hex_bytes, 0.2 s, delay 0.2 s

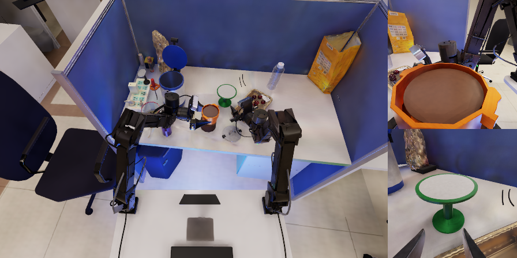R 209 847 665, -48 15 86, 87 0 49, 45. L 62 765 540, 99 3 -10, -10 -3 -99, 67. Camera 916, -1 85 52, 100 1 0

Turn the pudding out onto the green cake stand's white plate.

7F87F27FA80280280C80E80080080080080080062E
